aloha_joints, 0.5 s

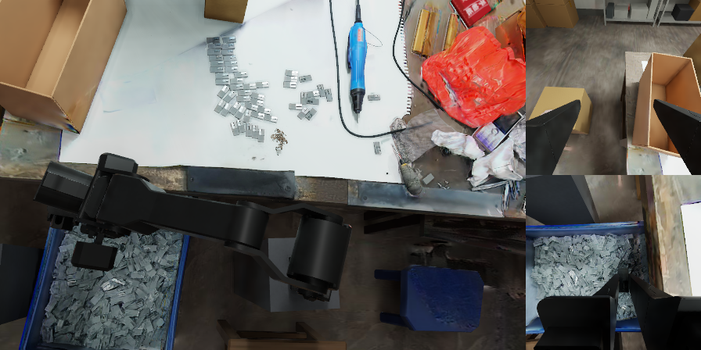R joints 72 106 67 -32 -2 -6, 116 72 37, 6 32 -94, 98 -19 -1, 9. L joints 0 69 74 -44 0 1, 350 307 291, 77 0 -64, -1 -100 -1, 85. Camera 16 -80 803, 22 -18 -96, -3 -98 18
[-0.004, 1.205, 1.286, -0.769, -0.001, 0.014, 0.99, 1.258, 1.852, 1.167, -0.554, -0.043, -0.113, 0.10]

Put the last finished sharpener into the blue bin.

[-0.004, 1.205, 1.286, -0.769, -0.001, 0.014, 0.99, 1.252, 1.848, 1.165, -0.552, -0.036, -0.106, 0.03]
